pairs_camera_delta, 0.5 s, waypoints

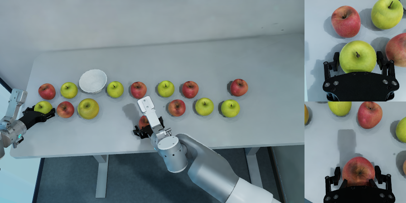R -18 81 940, -29 -25 92, 89 -43 17, 70. L -415 32 1007, 23 -40 89, 97 15 -19, 71. Camera 874, -8 -51 -85

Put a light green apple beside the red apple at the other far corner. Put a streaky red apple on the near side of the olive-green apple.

R: position x=+2 y=-11 z=-37 rotation rx=+0.2 ry=-0.3 rz=+0.1 grip=+1 | L: position x=+3 y=-6 z=-49 rotation rx=+0.0 ry=-0.2 rz=-0.1 grip=+1
